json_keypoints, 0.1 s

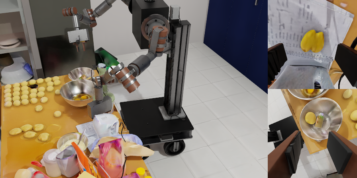R 544 -150 249, -6 42 -91, 93 -29 -20, 36. L 483 464 71, 0 0 -100, -90 -43 0, 71. Base. Head 18 54. Camera 579 1910 1282, -17 -81 -56, -98 21 0
{"right": {"points": [551.8, -200.3, 357.8, 517.8, -141.8, 254.8, 570.3, -158.4, 243.4]}, "left": {"points": [482.2, 464.7, 190.7, 441.5, 444.8, 70.6, 523.9, 483.9, 70.8]}, "base": [0.0, 0.0, 0.000], "head": [0.313, 0.944]}

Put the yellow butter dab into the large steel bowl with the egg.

{"right": {"points": [551.9, -200.4, 357.8, 518.1, -141.9, 254.8, 570.2, -158.4, 243.4]}, "left": {"points": [481.9, 465.6, 188.3, 442.0, 449.0, 68.2, 522.8, 481.3, 68.4]}}
